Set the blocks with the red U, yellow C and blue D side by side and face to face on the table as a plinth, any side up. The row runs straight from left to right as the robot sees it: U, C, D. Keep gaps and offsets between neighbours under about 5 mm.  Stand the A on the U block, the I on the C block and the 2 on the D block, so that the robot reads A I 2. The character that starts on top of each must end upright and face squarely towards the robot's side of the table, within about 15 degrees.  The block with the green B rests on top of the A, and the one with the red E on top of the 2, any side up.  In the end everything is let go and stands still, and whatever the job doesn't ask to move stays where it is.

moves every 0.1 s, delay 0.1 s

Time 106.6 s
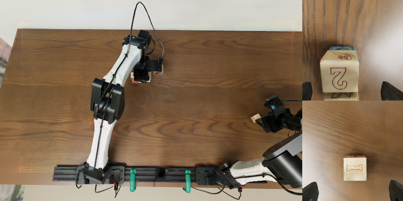C571 R619707301481592535590503543070 L490713353511599498499499400068

L499518504500497516500
L497514506501497512500
L499513505501497511487
L500514503500498512487
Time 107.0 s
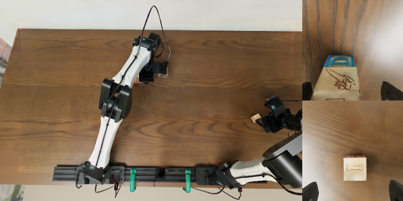C571 R619707301481592535590503543070 L492716353499600498500498400065

L501516503500499513493
L501517503501499512500
L499514503501499509500
L497510502501498506500
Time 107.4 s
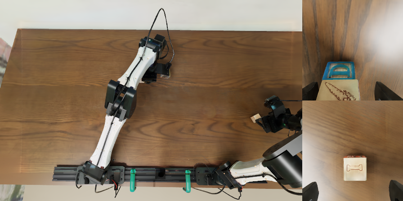C571 R619707301481592535590503543070 L493719353491600498500498400056

L496508503501498505500
L497508502500499504500
L497508501500499504500
L497508502500499504500
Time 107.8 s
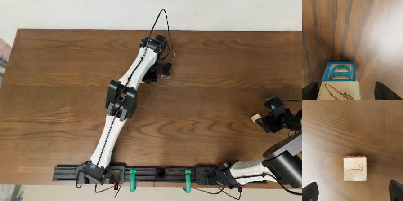C571 R619707301481592535590503543070 L493719353490599499501499400056

L498508501500499504500
L499506500
L500502500
hold
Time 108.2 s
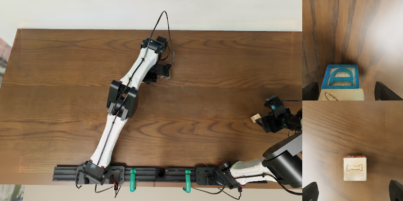C571 R619707301481592535590503543070 L492721353486599498502499400056

hold
hold
hold
hold
L500500499499500499475
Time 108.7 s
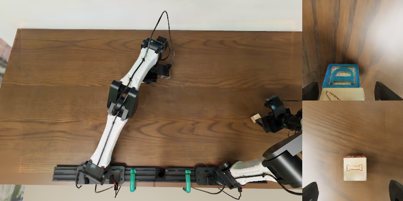C571 R619707301481592535590503543070 L492721354486599499502499400056

L500500499499500499475
L501501500500500499488
hold
hold
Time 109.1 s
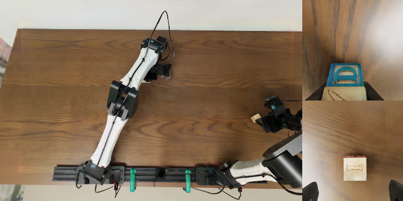C571 R619707301481592535590503543070 L492720354486599499502499400031

hold
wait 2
L499501499499500500531
L499501499499500500531
L499500499499500500514
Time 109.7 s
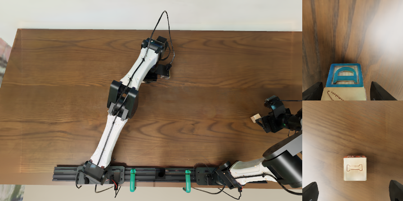C571 R619707301481592535590503543070 L492720353486599499502499400061

hold
hold
hold
hold
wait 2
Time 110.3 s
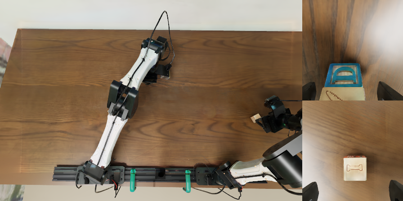C571 R619707301481592535590503543070 L492721353486599498502498400061

L502499502
L501499502
hold
hold
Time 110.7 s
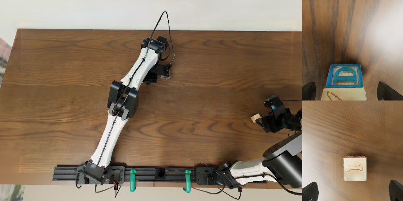C571 R619707301481592535590503543070 L492721353486599498502498400061

hold
R499510504 L498485502502500497508
R498519507500501500500 L496470504503499495508
R496520505 L496469504503499495500
R492527502497502504500 L496462504505499493500
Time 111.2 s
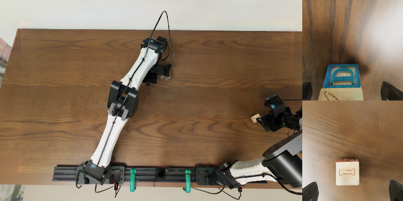C571 R620708303483591537590499544070 L492720353487599497502497400068

R493530503497502503500 L497458502505500491500
R492529502496502504500 L499447503508500491500
R492524499496501504500 L502439508512500491500
R495518497497501503500 L502447507511500493500
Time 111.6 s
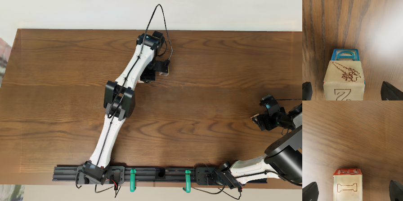C571 R619715305483591537590500543070 L492710354494600500503500400068

R496513497497501502500 L495465493506498495500
R495511497497501502500 L488479480502496496500
R496510497497501502500 L479483468500495496500
R496510497497501502500 L474482465501493495500
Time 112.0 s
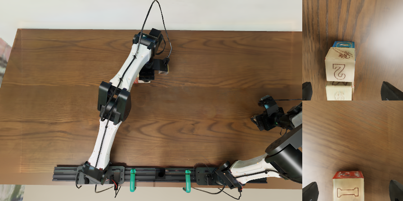C571 R619716305483591537590500543070 L490707350497600502504502400068

R496510496497501502500 L477480473502494495500
R497508497498500502500 L476481474502494495500
R498505498 L474485472503494495500
R500502500 L471487467502494496500
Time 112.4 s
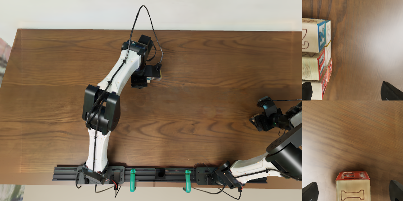C571 R618718305481592535591502542070 L483705341500600501509501400068

R500501500500500500478 L469485467502494496500
R500500500500500500478 L469485469503494495500
R500500500500500500490 L469487469503495495500
R500500500500500500473 L469489469503496496500
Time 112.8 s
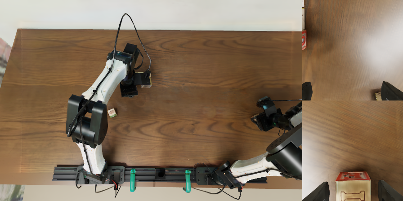C571 R618718305481592535591502542049 L472704330503600500517500401068

R500500500500500500473 L470491469503496496500
R500500500500500500489 L471492469503497496500
R500500500500500500471 L470493469502496495500
R500500500500500500471 L470494469503496495500
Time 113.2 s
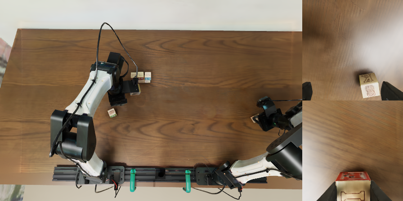C571 R618718305481592535591502542030 L462703320506600501523499403068

R503486503501500498472 L476496476503497495500
R507472507503500496490 L483497482503498495500
R510463510505500494490 L489498488503498495500
R500459513505501494490 L491499488503497495500
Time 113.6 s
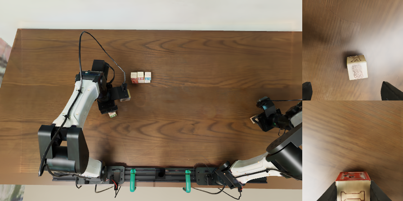C571 R617717304480592533591504542030 L453703314511599501528498404068

R485460513504503496490 L492500489503497495500
R482468511503503498490 L494499491503498496500
R478473512503505498490 L496500493503497497500
R471478511501506499490 L497500494503497497500
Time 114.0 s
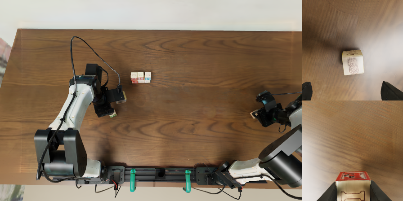C571 R613708308483592536591501542030 L451705311514599502532497405068

R464478513501506500490 L496501493503496496500
R477482509501506500490 L497499494503497497500
R478484508501507500490 L499499494503497497500
R473486509501507500490 L500500496503496497500
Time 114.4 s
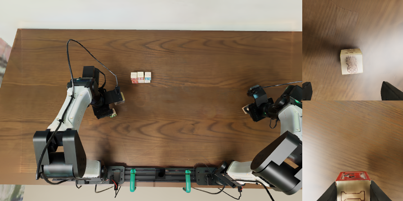C571 R602704312483592536592501540030 L450706310517599503535497406068

R464483514502506499490 L499501495503495496500
R478484511503506499490 L499500495502495497500
R479486510502507499490 L499500495502496498500
R475487511502507499490 L500500496503497499500
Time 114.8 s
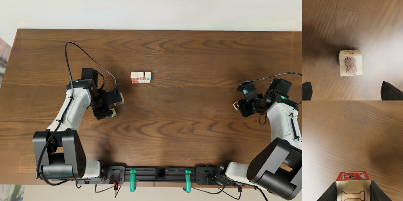C571 R592702316484592536592502538030 L449708310519598504537497407068

R465485514502507500490 L499501496503498499500
R478485510502507500490 L499499496502498499500
R481484513503508500490 L500499496
R479481519504508499490 L500501497
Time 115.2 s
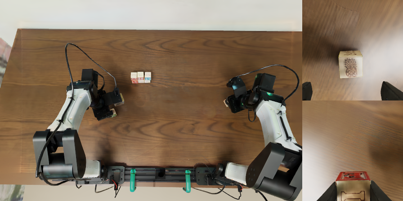C571 R581700319484592535593503536030 L449709310519598504538497407068

R471477525506507499490 L500502496
R480475524506507499490 L500502496
R480476525506507499490 L500501496
R475480524504507499490 L500499496
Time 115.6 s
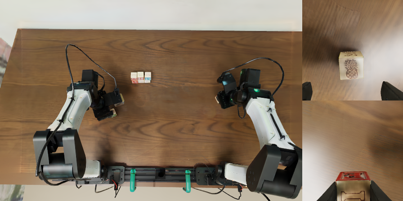C571 R571698323485592536594502533030 L449710310519598505538498407068

R467484525503507499490 L500499496
R479486520503507499490 L500499496
R480484521504508500490 L500499496
R476482523505508500490 L500498497
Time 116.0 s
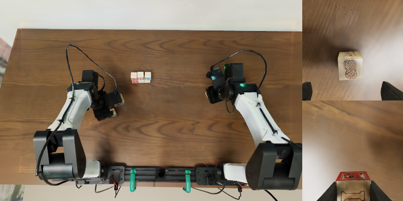C571 R561697327486592535595503531030 L450710309519598505538497407068

R466480526505507500490 L500497499
R477482521504506500490 L500498500
R478483521504507500490
R475483522504508499490
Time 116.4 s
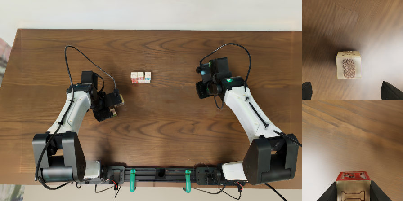C571 R550695332487592537596503529030 L450710309520598506539498408068

R465483523504507500490
R477484519504506500490
R478484519503507500490
R474483521503507500490
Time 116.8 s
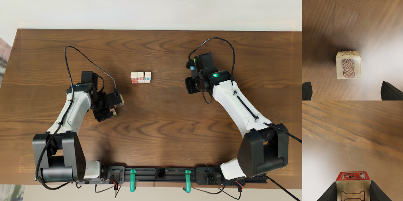C571 R540694337488592537597502525029 L450710309520598506539498408068

R464483524504507500490
R475485518504506500490
R477485518504507500490
R474484520504507500490
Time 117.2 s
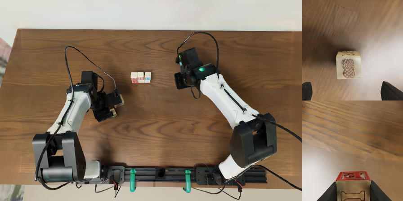C571 R529693341490593537598502522029 L450710309520598506539498408068

R464483524504506500490
R475485518504505500490
R476486519504506501490
R473485521504507500490
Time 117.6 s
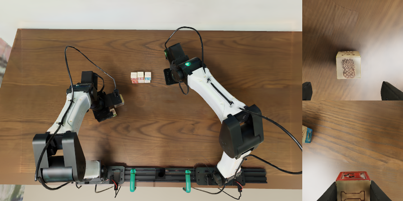C571 R519692345491593537598502520029 L450710309520598506539498408068

R463485524505506501490
R460489522504506500490
R461491521503507500490
R475490518504507500490
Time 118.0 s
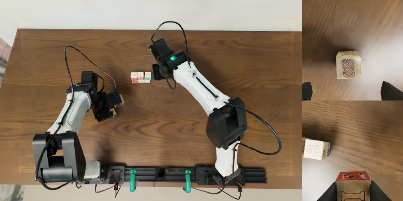C571 R505692350493593536599502516029 L450710309520598506539498408068

R481493516504507500490
R484494514503508500490
R482496515503508500490
R483499512503507499490
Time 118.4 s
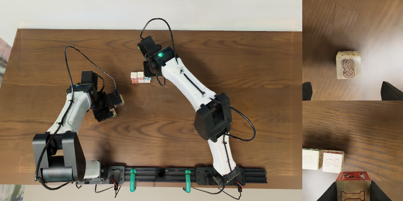C571 R499693353495593536599501512029 L450710309520598506539498408068

R486498511503507499490
R489496511504508500490
R492495511505508500490
R494496510505507500490
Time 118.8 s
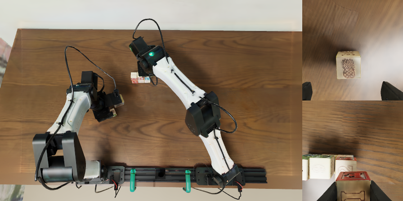C571 R494696354497594535600500506029 L450710309520598506539498408068

R497494509504506500490
R498495508504504500490
R498496508504503500490
R498495507504502500490
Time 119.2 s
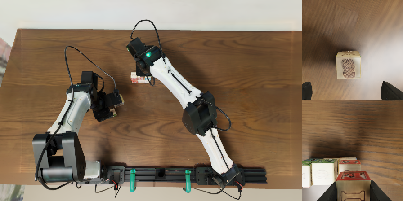C571 R493698355499593536600500502029 L450710309520598506539498408068

R498498507504502500490
R498499507504501500490
R500499506503501499490
R502500504502501498490
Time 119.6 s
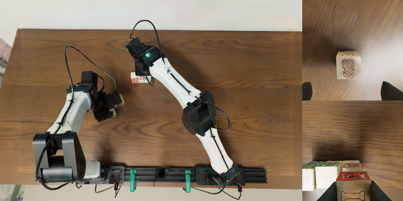C571 R491698356498593537600502502029 L450710309520598506539498408068

R503500503
R503500503
R502499503
R502499503
R502500503
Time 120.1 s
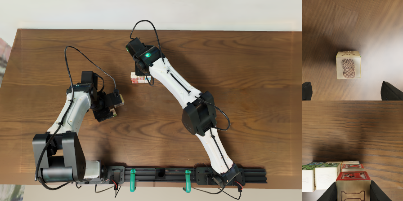C571 R492698356499593538600501501029 L450710309520598506539498408068

R501499503
R500498502
R500498502
R499497501
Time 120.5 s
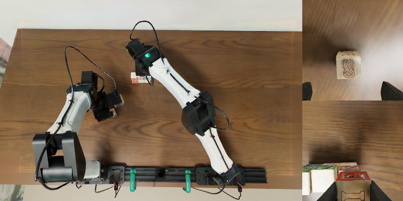C571 R492699356500592538600499501029 L450710309520598506539498408068

R499497501
R499497501
R498499501501500501504
R497502500
R496505499
R497509497499500500490
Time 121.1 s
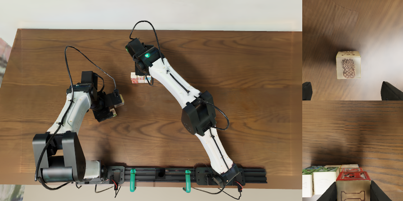C571 R491699357499592540600500501030 L450710309520598506539498408068

R499510495
R502511496
R503511496
R503510496
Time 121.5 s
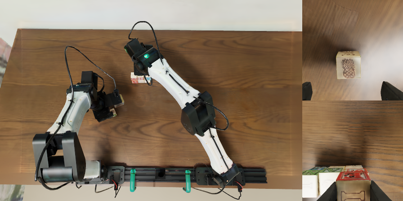C571 R490699357498591541600501501030 L450710309520598506539498408068

R503510496
R503509496
R502507497498500499504
R501504498499500499490
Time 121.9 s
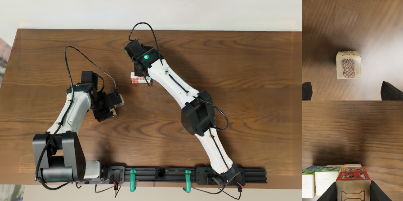C571 R491700357499592539600500501030 L450710309520598506539498408068

R500502499500500500493
R500502499500500500494
R500500499500500500493
R500497500
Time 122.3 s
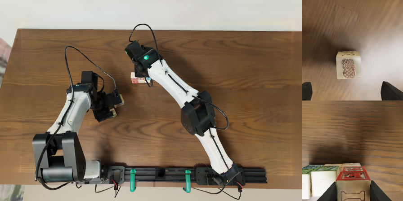C571 R491702356500592538600500501030 L450710309520598506539498408068

R499497500
R499497500
R499497500
R500497500
R500497501
R500497500
R500497501
R500497501
R501502500499500499490 L503510501500499500500
R501508500 L506520502500497500500
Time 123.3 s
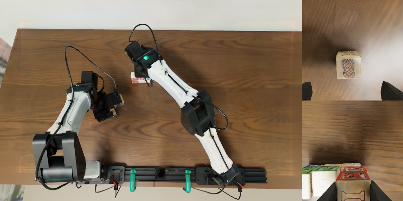C571 R491702356500592538600500501029 L450710310520598508539500408068

R500507500499500499531 L508526499499497500500
R500505500499500499532 L508530497496497500500
R501504500499500499518 L507527495495498500500
R500503500 L505522495495499500500
